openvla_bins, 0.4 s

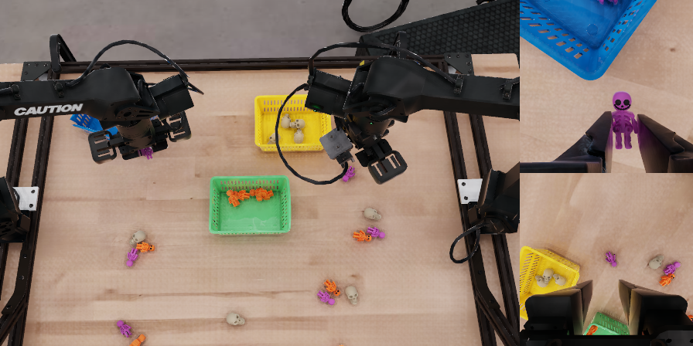R 179 -48 946, 2 29 96, 47 84 -26, 29. L -220 -44 1019, -4 29 96, 95 -28 12, 11. Camera 1006, -1 -36 -93

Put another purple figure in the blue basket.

128 128 128 128 128 128 97 129 125 114 113 145 157 0
